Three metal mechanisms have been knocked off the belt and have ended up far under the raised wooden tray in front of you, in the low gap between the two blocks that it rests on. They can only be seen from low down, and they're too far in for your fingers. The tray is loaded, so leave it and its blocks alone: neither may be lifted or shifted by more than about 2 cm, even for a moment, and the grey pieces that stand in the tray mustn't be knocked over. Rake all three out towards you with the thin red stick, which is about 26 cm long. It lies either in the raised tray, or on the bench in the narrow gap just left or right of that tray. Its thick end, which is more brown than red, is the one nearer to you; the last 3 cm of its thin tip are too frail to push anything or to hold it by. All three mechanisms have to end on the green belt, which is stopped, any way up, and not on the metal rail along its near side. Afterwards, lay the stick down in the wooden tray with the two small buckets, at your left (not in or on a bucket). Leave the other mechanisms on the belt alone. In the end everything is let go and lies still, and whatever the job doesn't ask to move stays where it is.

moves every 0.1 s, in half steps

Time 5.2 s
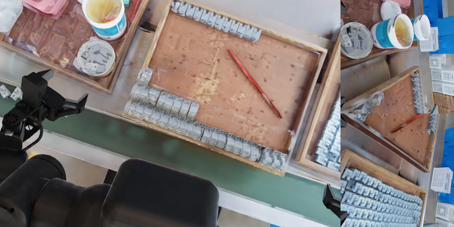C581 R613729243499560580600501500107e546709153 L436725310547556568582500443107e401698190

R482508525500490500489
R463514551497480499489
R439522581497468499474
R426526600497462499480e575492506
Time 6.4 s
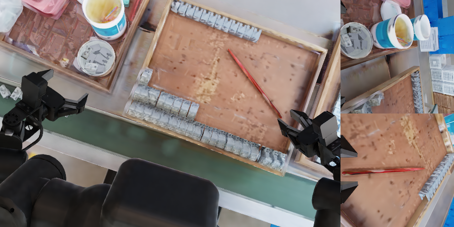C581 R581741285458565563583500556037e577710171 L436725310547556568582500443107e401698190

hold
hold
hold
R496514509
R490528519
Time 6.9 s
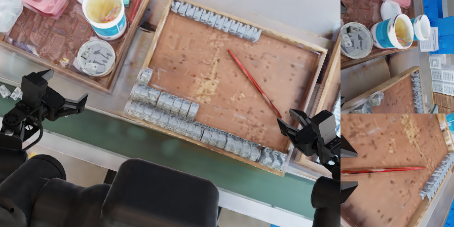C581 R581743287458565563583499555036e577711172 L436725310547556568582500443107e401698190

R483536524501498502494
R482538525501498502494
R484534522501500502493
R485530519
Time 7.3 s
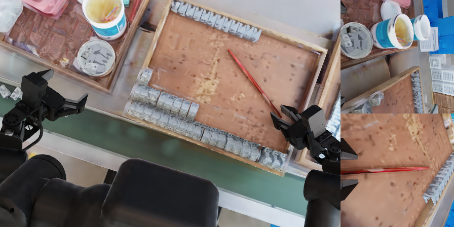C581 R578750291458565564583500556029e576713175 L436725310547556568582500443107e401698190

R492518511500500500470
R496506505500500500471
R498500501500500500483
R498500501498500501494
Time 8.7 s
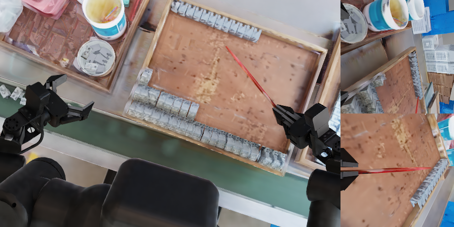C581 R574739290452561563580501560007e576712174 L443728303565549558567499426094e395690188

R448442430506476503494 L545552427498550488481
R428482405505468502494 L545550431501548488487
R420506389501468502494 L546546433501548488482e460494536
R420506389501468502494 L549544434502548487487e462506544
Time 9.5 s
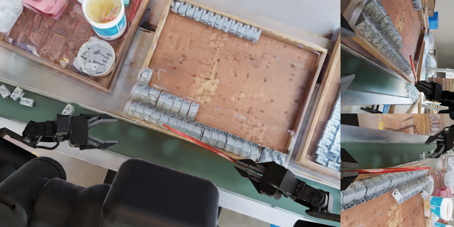C581 R543737250427557538545499589007e566697147 L463745275594533499501496400052e383692203

R431582437497474499494 L547538439504548487482
R449606463496480497494 L547538442504546487488
R464586483497486499494 L538530456503536489488
R476562492498490501494 L529522469503526492493
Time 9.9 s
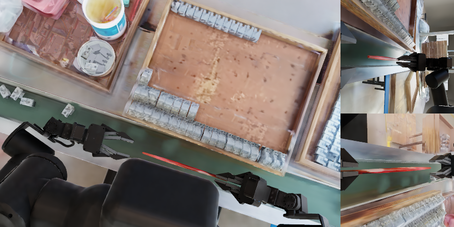C581 R534754243424558527534501594007e566697146 L471751265593526474474499404037e384700213

R488530499 L515512485501514497500
R498510501 L505504497
hold
hold
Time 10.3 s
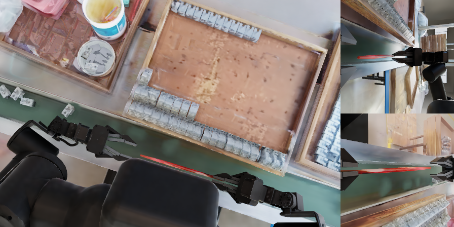C581 R532758243423558526532501595007e567698148 L473752263592524469468500405033e386703215

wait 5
L523500488500500500495
L546500476502498499495
L567500472501498497494
L572504474
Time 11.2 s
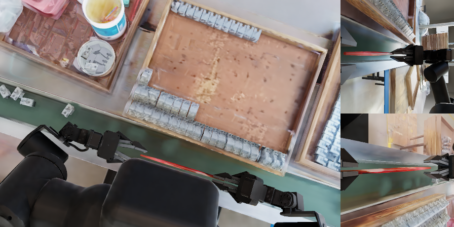C581 R533758243423558526532500595007e567698148 L482754258592525469468500405027e388704213

L565502482
L555500485
L532500492499498498474
L512498498499498498474
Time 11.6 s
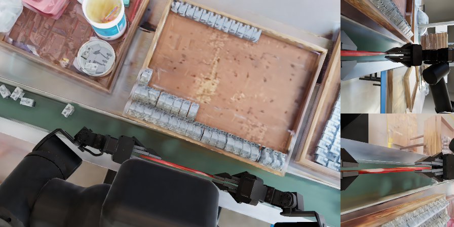C581 R533758243423558526532500595007e567698148 L491754256592525469468500405011e393707212

L502500504500500500485
L500500500500500500494
L502500499500500500494
L502500499500500500494
L500500500
L499500498
L499500498
L500500500
R500500500500500500526
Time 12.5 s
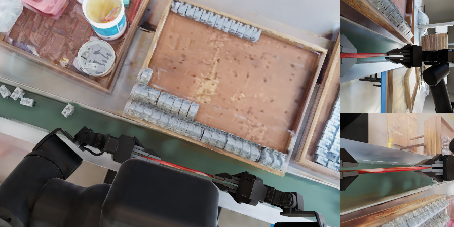C581 R533758243423558526532501595007e567698148 L491754256592525470469500405007e393707212

R500500500500500500526
R500500500500500500520
R500500500500500500506
hold
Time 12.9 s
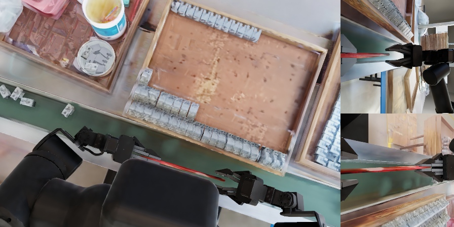C581 R533758243423558526532500595031e567698148 L491754256592525469468500405007e393707212

hold
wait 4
R523482492
R544466484
R580470467505508504500 L491510491499482498494
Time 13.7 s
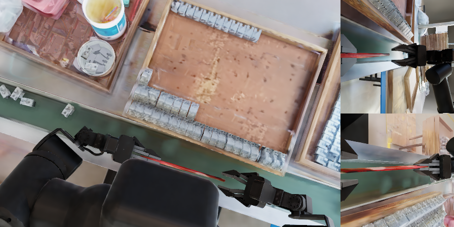C581 R539753241422556527533499594031e568696146 L491754256593524472471501404007e393707210

R603478455508514512500 L479520482501464497494
R620496444507522517500 L466536466496450497494
R620504444508524520500 L460540462496442497494
R615508445509524522500 L462544461495440498494
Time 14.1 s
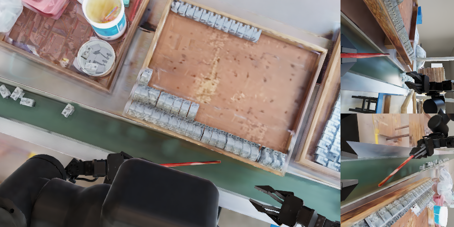C581 R561750231420542542546498589031e568692143 L485759252598521508508502400007e398699194

R614506450508524520500 L466542466496440497494e529466442
R587506464506518515500 L479538477496440497494e531478459
R561506475505514509500 L488536477496444497494
R530502489503506505500e522490504 L502528490498442496494
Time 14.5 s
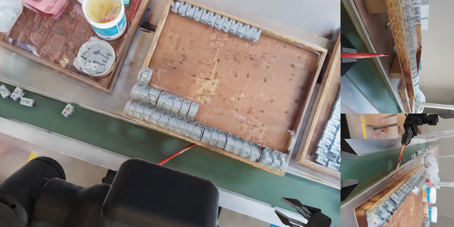C581 R576751224421532553555499583031e568695145 L481765249588518544545502411007e406695184

R509502495e526482498 L507528501496440497494
R499504494 L511524508499440498494e540514495
R497502495 L517522507499442498494e517526516
L522516502501458497494
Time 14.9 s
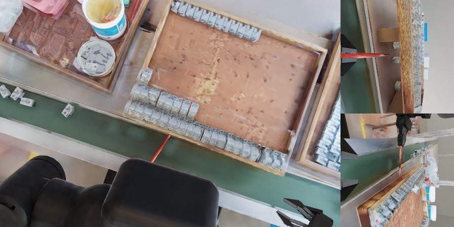C581 R577751224421531553556500583031e572693146 L482770251556517581582501443007e417698182

Re514486497 L520514499501470497494
Re515486499 L510508502499484498494e503516514
R498502496 L509502500e493506508
hold
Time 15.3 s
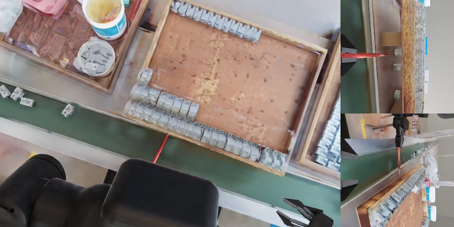C581 R577751224421531553556500583031e573691145 L484772251547517586588500452007e419701184

hold
hold
hold
hold
hold
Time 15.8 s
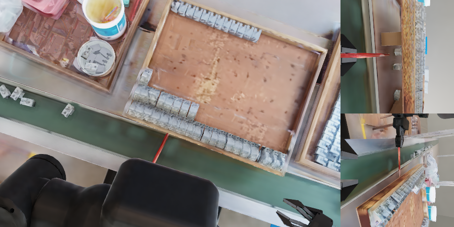C581 R577751224421531553556500583031e573691145 L484772251548517586588500452007e418701184

hold
L501500529499496503494
L503498557499492503494
L513494572500488500494e494518519
L523496574500488500494e494526528
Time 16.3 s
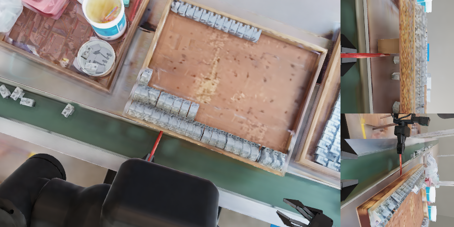C581 R577751224421531553556500583031e574691145 L484772260542519589590501457007e419702185

L533494568502494499494
L533494564502492499494
L532496562501492497494
L532496562501494497494e497534542
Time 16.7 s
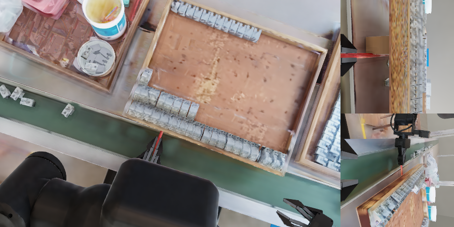C581 R577751224421531553556500583031e574691145 L491772275537519591593500463007e422708190

L532496562e490536550
L535492563502498499494
L540494560502494499494
L543496557502492499494e519532546
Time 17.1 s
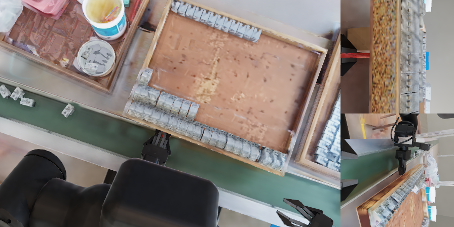C581 R577751224421531553556500583031e574691145 L498772287533519592594501466007e423714198

L546498541500510500494e486530559
L551496528500532500494
L542496512502540499494
L533496503502540499494
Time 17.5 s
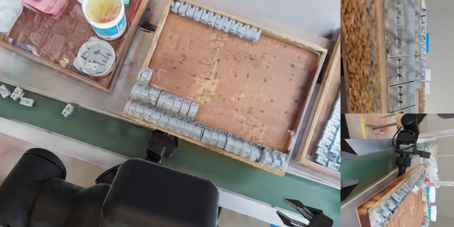C581 R577751224421531553556500583031e574691145 L507772292552519583585500447007e418718209

L528500488501542502494e438506564
L527498479503542501494e439504565
L543496471503544501494
L554496470500542500494
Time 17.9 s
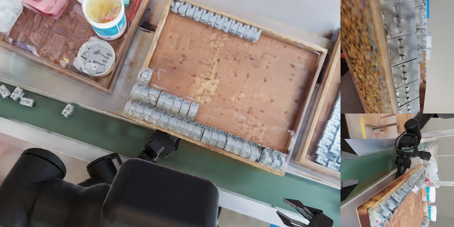C581 R577751224421531553556500583031e574691145 L515772287575519564565501424007e409719219

L560496473500542500494
L560498476500542500494
L525498478502542499494
L485500481502542499494
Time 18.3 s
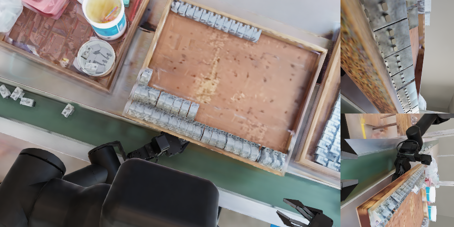C581 R577751224421531553556500583031e574691145 L522771281591519538538500408007e406720229

L453506484501542502494
L444502484501542502494
L443502469501542502494
L445500459500542500494
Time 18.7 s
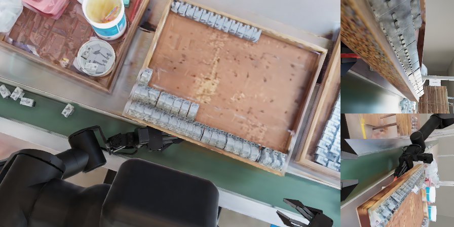C581 R577751224421531553556500583031e574691145 L512771276598519508509500400007e397716238

L449502450500536500494
L455504449501532502494
L474504450500528500494
L488502455500524500494e499500503
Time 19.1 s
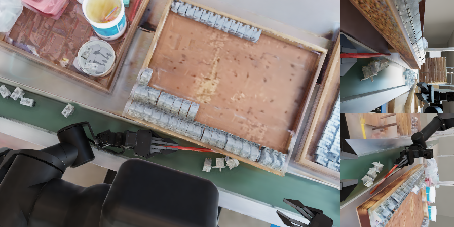C581 R577751224421531553556500583031e574691145 L504771267597519488488500401007e393713242

L498500474500512500494e502502495
L501500493
hold
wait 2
L471490497500498500494
